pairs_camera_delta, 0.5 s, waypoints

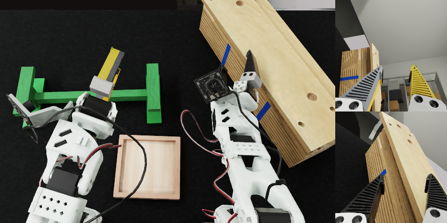R 114 -80 508, 2 -80 60, 80 -35 -49, 39. L -68 -59 397, 28 -87 41, 24 -35 -90, 27. Camera 573, 3 -43 -90

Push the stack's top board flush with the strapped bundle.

R: position x=-2 y=-1 z=+12 rotation rx=-6.1 ry=-33.1 rz=+25.7 grip=-14 | L: position x=+0 y=+0 z=+0 rotation rx=+0.2 ry=+0.0 rz=+0.0 grip=+1
